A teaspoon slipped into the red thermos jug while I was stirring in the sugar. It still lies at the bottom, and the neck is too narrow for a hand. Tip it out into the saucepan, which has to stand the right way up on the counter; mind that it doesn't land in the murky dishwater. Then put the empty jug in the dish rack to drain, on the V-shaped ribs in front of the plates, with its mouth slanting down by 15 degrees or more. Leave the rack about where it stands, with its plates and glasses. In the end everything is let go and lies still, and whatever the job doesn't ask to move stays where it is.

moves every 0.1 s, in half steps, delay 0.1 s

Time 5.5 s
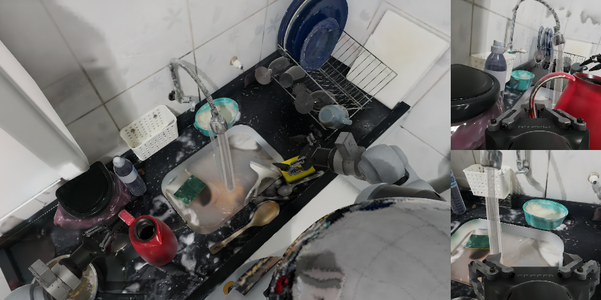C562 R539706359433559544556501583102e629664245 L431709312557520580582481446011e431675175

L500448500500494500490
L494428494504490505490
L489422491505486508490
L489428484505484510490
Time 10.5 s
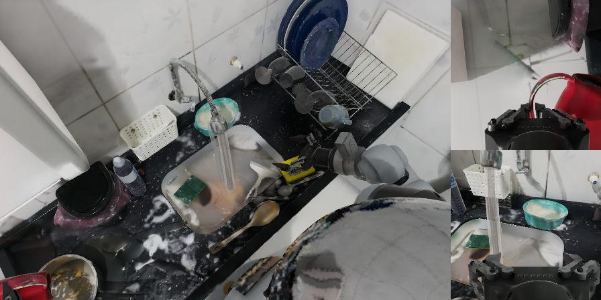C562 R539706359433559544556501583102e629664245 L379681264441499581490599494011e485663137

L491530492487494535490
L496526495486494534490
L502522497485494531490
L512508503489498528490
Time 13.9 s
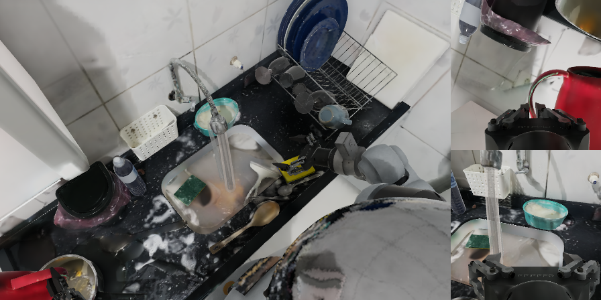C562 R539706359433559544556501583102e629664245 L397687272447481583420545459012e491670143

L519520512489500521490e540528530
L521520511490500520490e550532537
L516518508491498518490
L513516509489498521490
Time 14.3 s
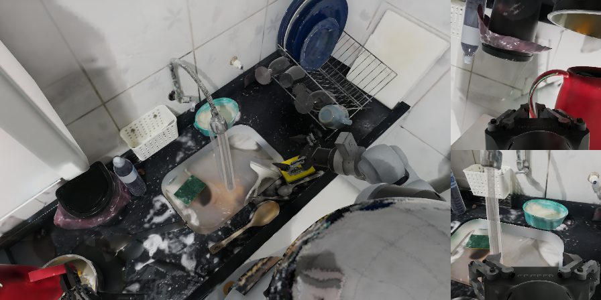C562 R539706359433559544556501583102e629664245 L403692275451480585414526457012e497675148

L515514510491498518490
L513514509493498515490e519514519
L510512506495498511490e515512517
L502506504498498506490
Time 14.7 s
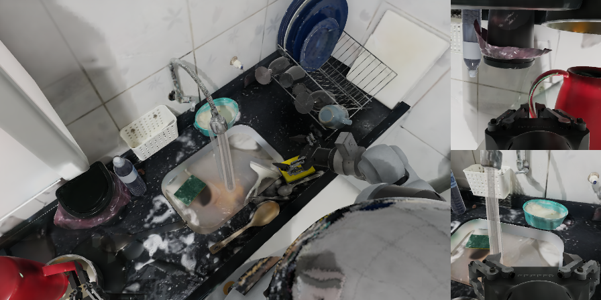C562 R539706359433559544556501583102e629664245 L406694277454479586411511455012e500677151

L501504503497500505490
L504506505496500507490
L505506503497498508490
L505506503497498508490
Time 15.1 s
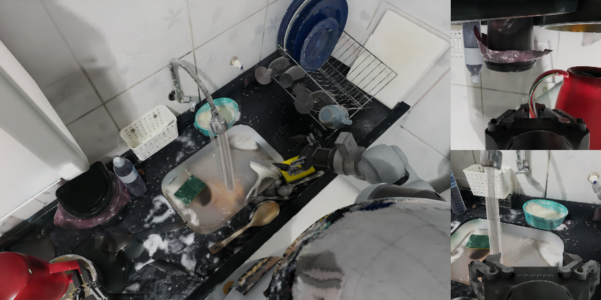C562 R539706359433559544556501583102e629664245 L407695278455480587411505455012e501677151

L506508506496500507490
L502504504
hold
hold
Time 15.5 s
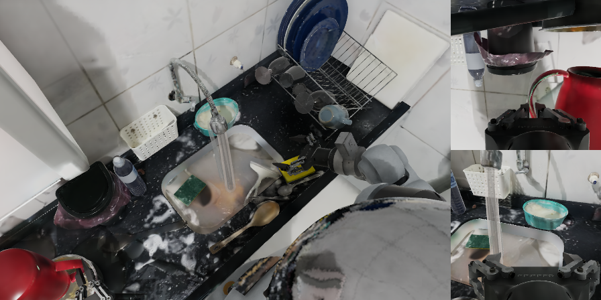C562 R539706359433559544556501583102e629664245 L409696279456480588411499455012e502678152

hold
hold
hold
hold
hold
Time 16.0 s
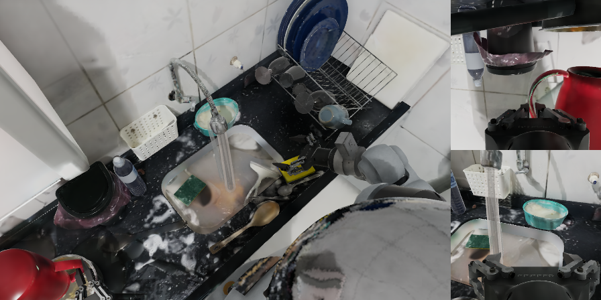C562 R539706359433559544556501583102e629664245 L409696279456480587411500455012e502678152

hold
hold
hold
hold
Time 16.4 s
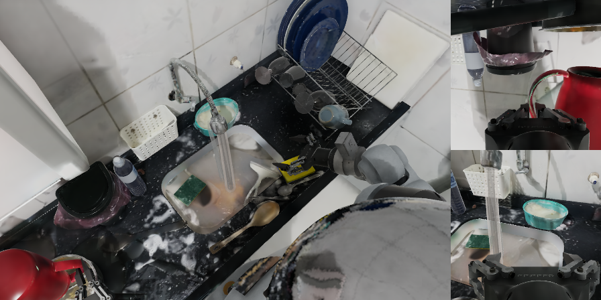C562 R539706359433559544556501583102e629664245 L409696279456480587411500455012e502678152

hold
L487486494509500487490
L473474487515500474490
L472468484514502471490
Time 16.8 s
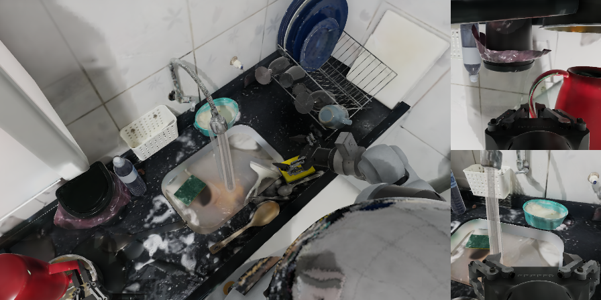C562 R539706359433559544556501583102e629664245 L407695278454479586411506454012e501678152

L472464484514502471490
L474462485514502471490
L475462487517502470490e499488487
L474462485517502470490e496488488
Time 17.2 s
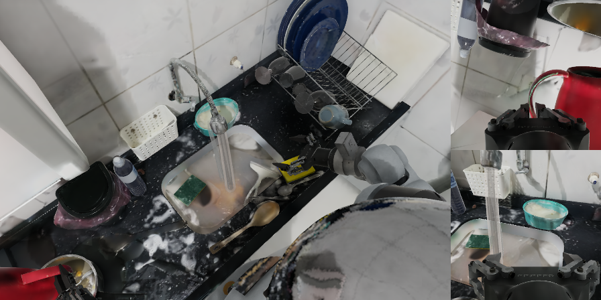C562 R539706359433559544556501583102e629664245 L399688274448481583417535457012e498675148

L472462484514502471490
L473462487513502473490
L473460487516502472490
L474462485517502470490
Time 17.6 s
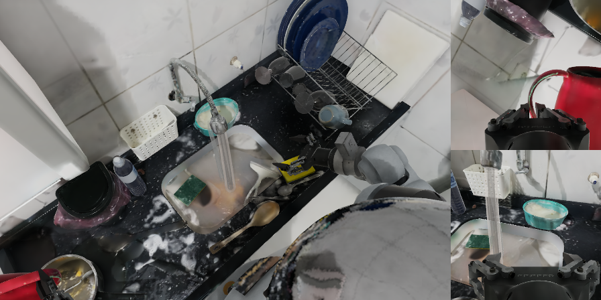C562 R539706359433559544556501583102e629664245 L392682270444483581428559462012e497672146

L474462485516502472490
L487474494507502485490e487486487
L500486500e489490488
L505494503
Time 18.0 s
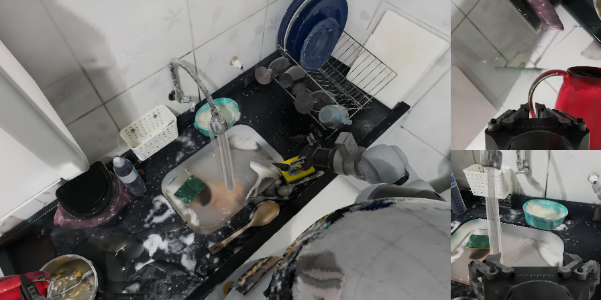C562 R539706359433559544556501583102e629664245 L388677268441486580439573468012e496671144

L503496502
L503496502
L503496502
L503498502
hold
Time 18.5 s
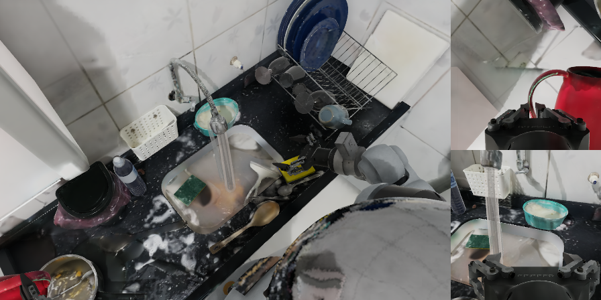C562 R539706359433559544556501583102e629663245 L388676268442486580439572468012e496670143

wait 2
R487494491513490499494 L506494502509498487490
R474488481527482498494 L509490504517498473490
R466488471529478500490 L515490507521498468490
R466490471529478500493e525460495 L513490509521498468490
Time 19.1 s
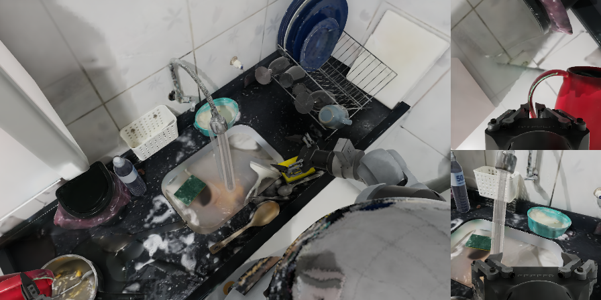C562 R536704358429553546548489587097e630661243 L389675269439487578449582474012e498670144

R465488473529478500490e528458504 L515488510522498466490e511496498
R466492468528476497493 L515486510522496466490e506492494
R466490471530478498490 L517486511521498468490
R468488472529478500493 L515486510521498468490
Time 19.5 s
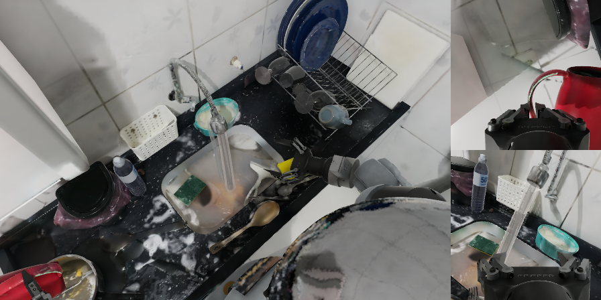C562 R529701353422544545533468589085e634655243 L391673270435491575471595486012e501670144

R470488473529478500490e515484510 L516488508521498468490
R470490476529478500493e516486515 L518486509521498468490e502492494
R468492472527478498491 L517486511521498468490e492490490
R469492475529480500494 L519488512521500468490
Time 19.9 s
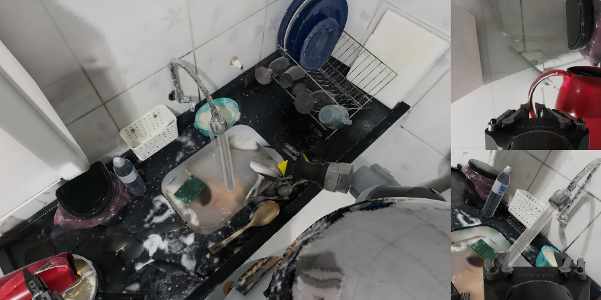C562 R523698348416535541520450584075e635653244 L393671271431495573492600499012e503670145

R466488476531478501490 L519488512522500469490
R467488477529478500493 L515490510522498469490e502500501
R467486477530478498490 L516490512522498469490e492498497
R467486477532478499493 L521492516522500469490
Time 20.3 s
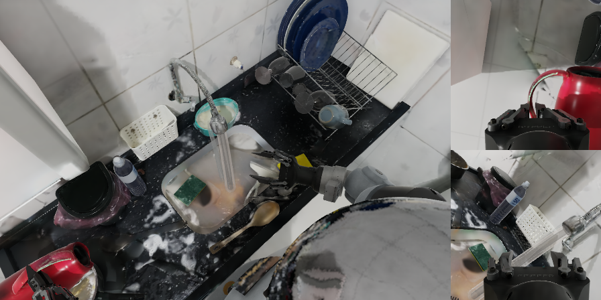C562 R516696343410528534507432573065e635655246 L396670272430501571515598514012e504669145

R466486476531478501490 L524496515525498469490
R467488477529480500493e509510530 L520494513526498471490e502504504
R467486477531480501491e513506535 L521496516526498471490e491500496
R465486473532478499494 L522498517526498471490
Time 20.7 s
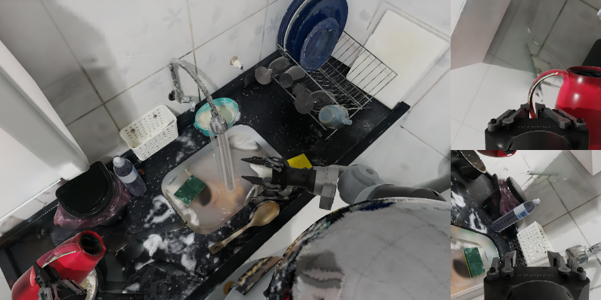C562 R509693337405521525495415553053e635658250 L399669274429505570538587533012e506670146

R464486475532480499492 L524500518527498470490
R462482473532482502495e510508540 L522496517526498471490e498504503
R459480471532482502493e517500547 L522496517526500471490e487500494
R458486469533482500495 L524498518526500471490
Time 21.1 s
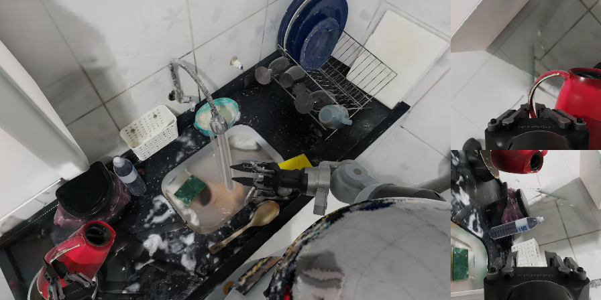C562 R502690332403517516488405530044e636661256 L403670277428508569554569548012e507671148

R456482472535486501495 L522502517527498470490
R456480469534488503500e511502545 L522498517528498471490e496504502
R454476468534488506500e518496557 L521500516527498472490e484498492
R454482464537488502500 L524508515523498472490
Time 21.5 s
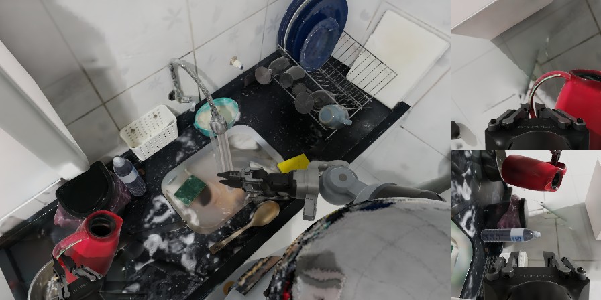C562 R493687327402514511487401503039e637663263 L407670279429510569565546561011e508672149

R452480467536492504500 L520520510524496470490
R452476467536492507500e489524524 L515524507528494471490e507496500
R451478469535494508500e488524526 L510542499526492471490e495492490
R452480467534494506500 L513560499523492472490
